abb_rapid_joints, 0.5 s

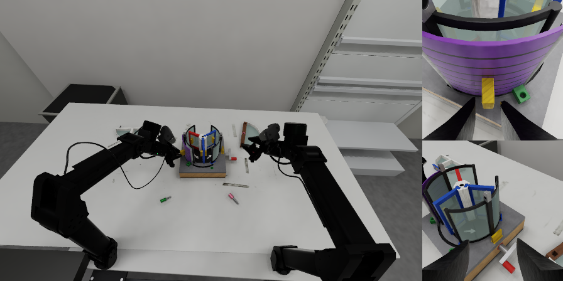R joints 4 81 74 -34 -40 -23, 368 -182 224, 58 66 -47, 73 -68 -5, 46. L joints -19 95 74 -31 27 35, 381 99 112, 33 -61 -71, -87 -48 1, 24. Camera -59 -33 739, 64 -1 -77, 2 -100 3
T_ROB_R: MoveAbsJ [4.3,81.1,74.2,-33.9,-39.5,-23.2], vmax, fine, tool0;
T_ROB_R: g_MoveTo 45.9;
T_ROB_L: MoveAbsJ [-18.8,94.6,74.2,-31.4,27.4,34.8], vmax, fine, tool0;
T_ROB_L: g_MoveTo 24.2;

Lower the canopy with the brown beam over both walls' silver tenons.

T_ROB_R: MoveAbsJ [7.2,87.9,75.8,-28.7,-26.1,-13.6], vmax, fine, tool0;
T_ROB_R: g_MoveTo 45.6;
T_ROB_L: MoveAbsJ [-12.1,87.0,75.4,-39.5,33.8,38.1], vmax, fine, tool0;
T_ROB_L: g_MoveTo 87.4;
